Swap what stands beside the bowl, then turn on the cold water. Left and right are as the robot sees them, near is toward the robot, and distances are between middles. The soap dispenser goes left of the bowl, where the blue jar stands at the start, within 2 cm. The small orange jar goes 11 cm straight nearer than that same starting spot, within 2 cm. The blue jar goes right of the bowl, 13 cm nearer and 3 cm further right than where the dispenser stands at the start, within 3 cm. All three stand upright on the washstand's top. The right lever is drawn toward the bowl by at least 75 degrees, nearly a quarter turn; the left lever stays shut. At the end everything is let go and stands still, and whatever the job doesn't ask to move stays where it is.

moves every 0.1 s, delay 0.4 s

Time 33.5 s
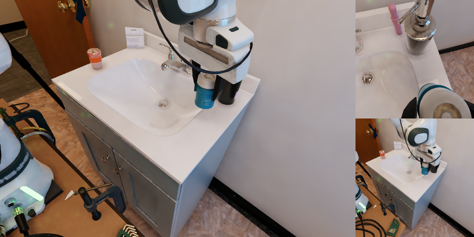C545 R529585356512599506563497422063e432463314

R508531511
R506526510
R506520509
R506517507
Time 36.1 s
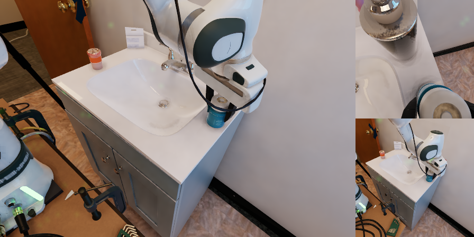C545 R539601354511599509562501421064e453471306

R497480499499502500500
R497462500499504501500
R497446501500506502500
R499430504500507502500
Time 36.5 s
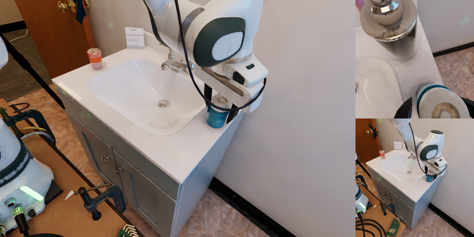C545 R539600354511599509562500421080e452470306

R501420506500507502500
R505424516501507503500
R509432525502507503500
R518451543503507504500
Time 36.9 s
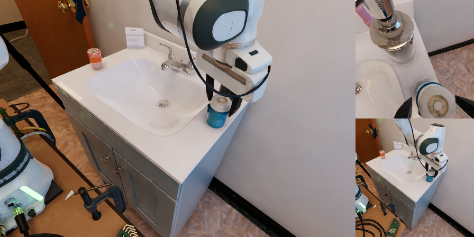C545 R539588354511599506557498418080e444467309

R525468557504508505500
R530487564505507505500
R535502567505506506500
R535512559506505507500
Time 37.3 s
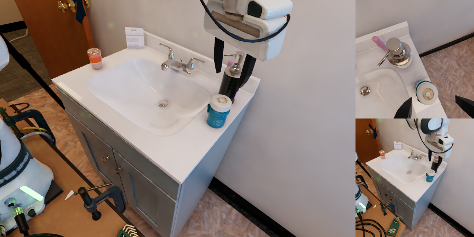C545 R540565358512599500550494413080e436464313

R534516550506504507500
R528516533505503506500
R521514519504501505500
R515511510504500504500
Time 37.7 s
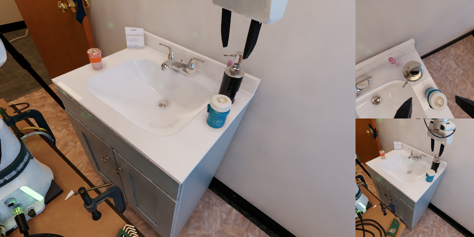C545 R544558372512599499544493410080e441466313

R511508506503500504500
R509507505502500503500
R508508506502499503500e512508503
R508509506503499503500
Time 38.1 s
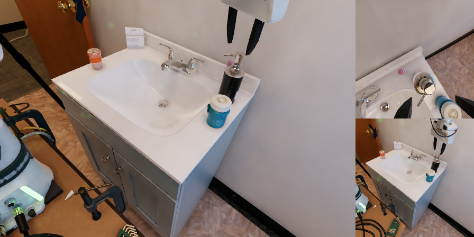C545 R549560381509600501541497409080e453471313

R506508505502499503500
R503505504502499502500
R500501503
R499498501
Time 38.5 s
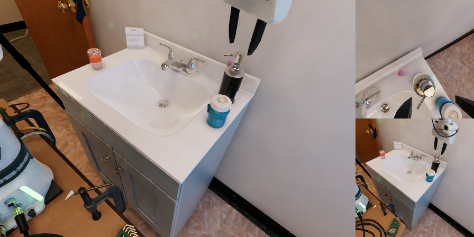C545 R551561382508600501540498408080e455472313

R497496500
R497497499
R496497499
R496498498
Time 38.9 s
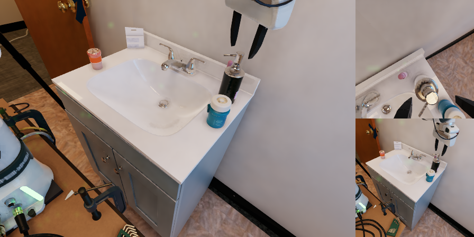C545 R552563383507600502541500409080e458474314

R497498498
R497498497
R497498497
R497498497
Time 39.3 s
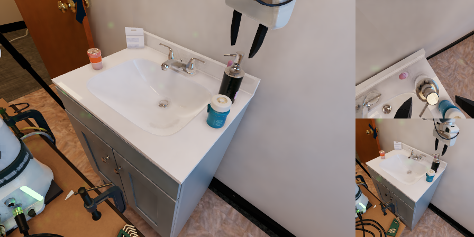C545 R552563383506600503541500409080e458474314

R497498497
R497500498
R498501498
R498502499
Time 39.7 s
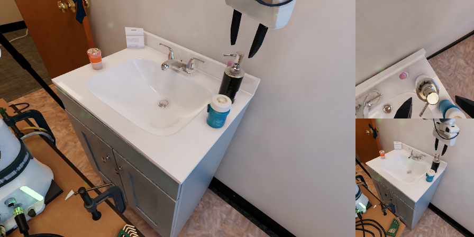C545 R552562383506600503541501409080e458474314

hold
hold
hold
R502500501
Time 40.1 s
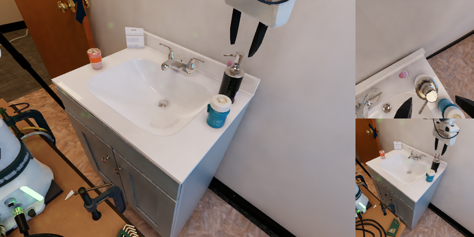C545 R552562383506600503541500409080e457473314

R502500501
R502500501
R502500501
R502500501
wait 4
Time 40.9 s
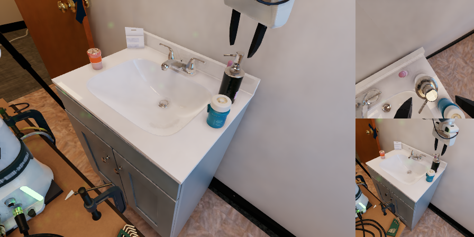C545 R551562383506600502541500409080e457473314

R500512500
R500523500
R501540500
R501552501
R504557503
R506557505
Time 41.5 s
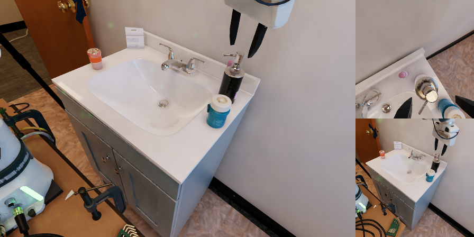C545 R552563383507600503541500409080e457473314

R507548506
R508539506
R507526506
R507515505
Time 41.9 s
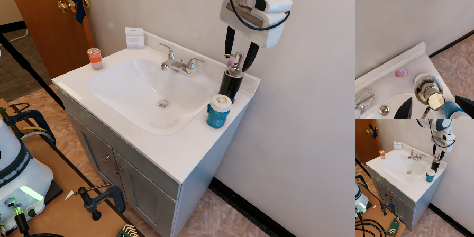C545 R550574381506600504541501409080e459475314

R506509504
R506506504
R506506504
R506506504
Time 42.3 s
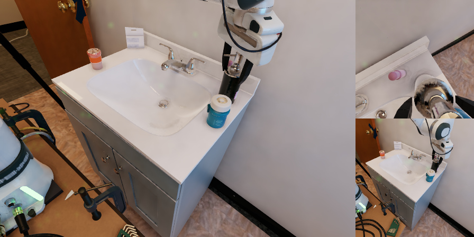C545 R551585382505600505541502409080e464478314

R505506504
R505505504
R504503503
R504501502
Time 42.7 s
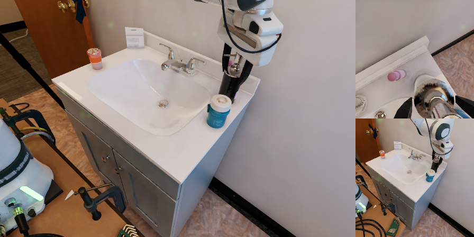C545 R551585382506600504541501409080e464479314

R502500501
hold
R499498500
R498498500
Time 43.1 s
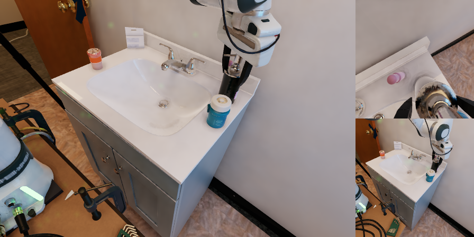C545 R552586383507600503541500409080e465480314

R498499500
R498499499
R498499499
R498499499
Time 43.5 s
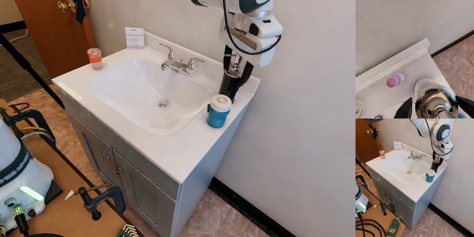C545 R553587383507600503541500409080e466480314

R498499498
R498499498
R498499498
R499499498
R499499498500500500460
R499499498500500500460
R499499499500500500460
R499498498500500500460
R497487499500500500460
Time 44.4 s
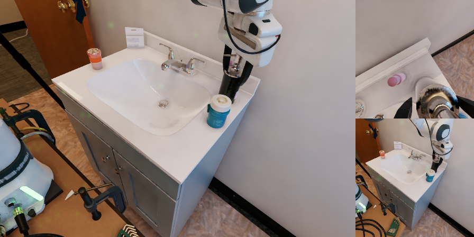C545 R553587383506600503541500409066e466480314

R496476499500500500460
R491457499
R487440500
R485435500
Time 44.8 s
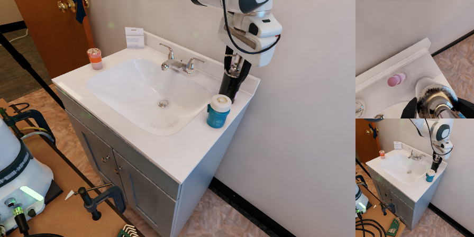C545 R552587383506600503541500409065e466480314

R484437500
R487456500
R491474500502498501490
R495488501503498502490
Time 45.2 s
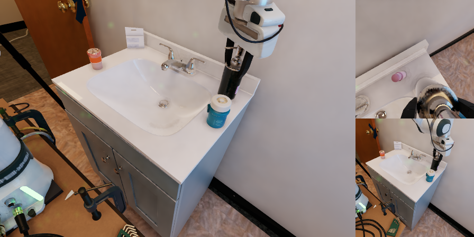C545 R551578383506600502540499408065e462477314

R496495501503498502490
R497496502504498502490
R497496502504498502490
R498495502503499501490
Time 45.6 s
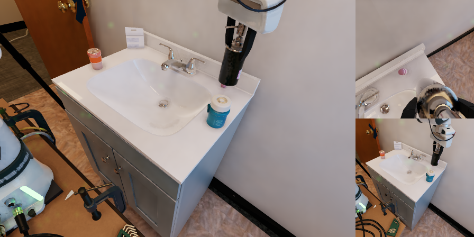C545 R548566383508600500540497408065e456473314

R499495501
R500495501
R500496501
R500498500
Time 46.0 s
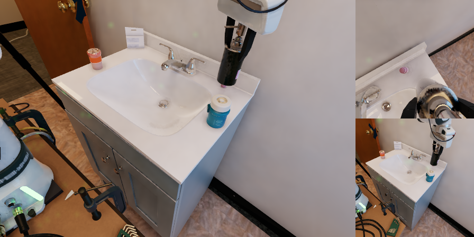C545 R547566383505600502541500409065e455472314

hold
hold
R500502499
R500502499
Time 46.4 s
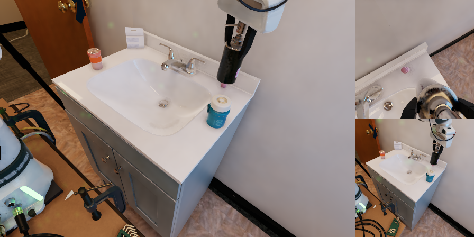C545 R547565383506600503541501409065e455472314

hold
hold
hold
hold
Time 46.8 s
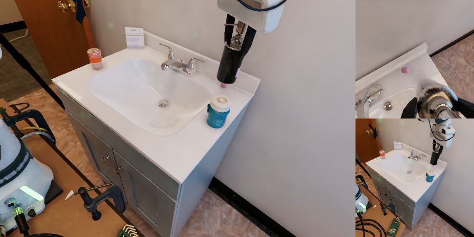C545 R547565383506600503541500409065e454472314

R491499506
R482499512500498500490
R464498523500497500490
R448497532500496500490
R434496539499495500490
R426495542499495499490
